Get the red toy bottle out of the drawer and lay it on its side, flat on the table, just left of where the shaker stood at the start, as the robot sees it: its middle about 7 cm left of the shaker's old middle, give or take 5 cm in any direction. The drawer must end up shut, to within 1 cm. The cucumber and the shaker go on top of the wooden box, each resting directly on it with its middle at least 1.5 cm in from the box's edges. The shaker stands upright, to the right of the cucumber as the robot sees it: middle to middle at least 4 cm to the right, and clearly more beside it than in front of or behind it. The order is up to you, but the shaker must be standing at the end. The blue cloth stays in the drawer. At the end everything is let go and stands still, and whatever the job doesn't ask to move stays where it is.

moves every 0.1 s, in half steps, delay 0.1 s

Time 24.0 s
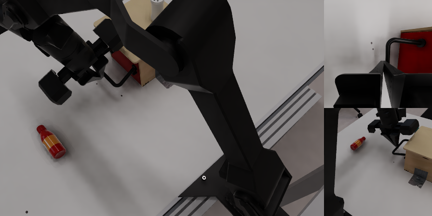C562 R464628339520596521577472557000

R477472508488544517507
R475472525488550519508
R469470532489552521500
R463478542491550521510
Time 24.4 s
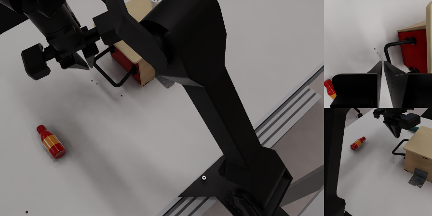C562 R459622343512599508594486530011

R460486549493546520500
R463494542495548522509
R469498534497552523506
R469500532500556525509
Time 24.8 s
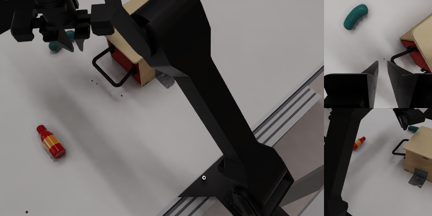C562 R452620351499600503600501496020

R469502534500556525505
R466502539502556524510
R465504541506554523506
R463506544508554523509
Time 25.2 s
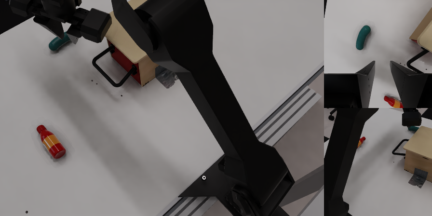C562 R446621359485598509589518458032

R463508544510556522505
R468508539509548518507
R475506533508540515500
R485506516504520507500
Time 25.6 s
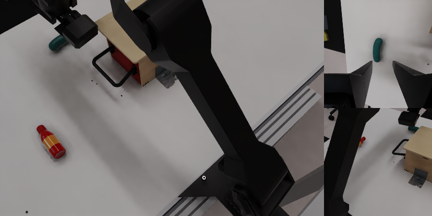C562 R440622368477595523567532433039

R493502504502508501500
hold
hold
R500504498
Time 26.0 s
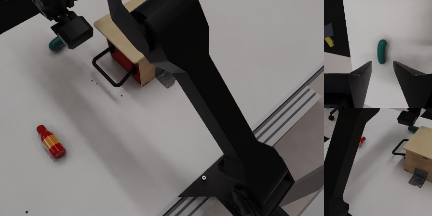C562 R439622368478594525565534431039

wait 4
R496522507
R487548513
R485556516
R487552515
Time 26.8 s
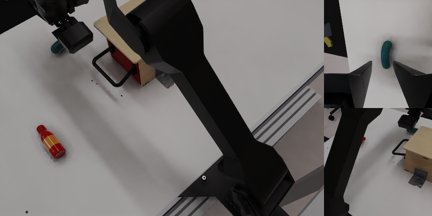C562 R437630370478594525565533431039

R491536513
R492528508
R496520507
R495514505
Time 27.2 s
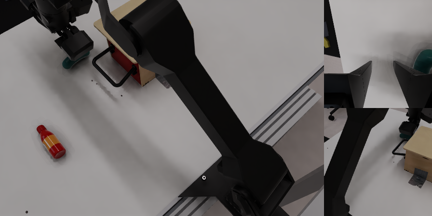C562 R436636372478594525565533431039

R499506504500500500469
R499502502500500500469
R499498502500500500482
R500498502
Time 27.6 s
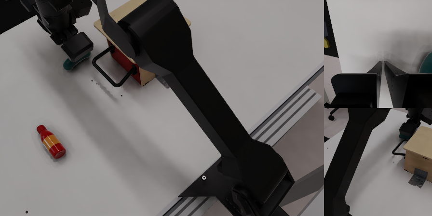C562 R435637372478594525564533431006

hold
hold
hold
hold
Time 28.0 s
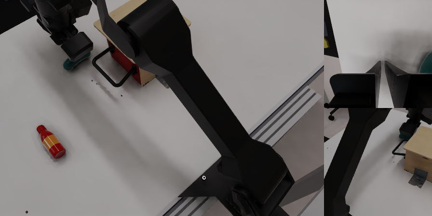C562 R435637372478594524564533431006

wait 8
R506482492502500493500
R515460486504502485500
R518454465510502475510
R523460449511504469510
R528470429514508457525
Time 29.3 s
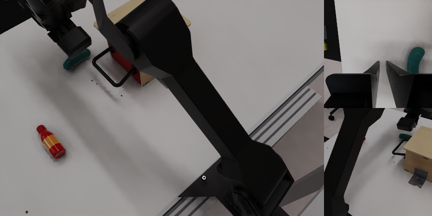C562 R439629366493595530568526432018

R531470423517510451519
R524478437515508459518
R517486453509506471506
R510494481505504486505
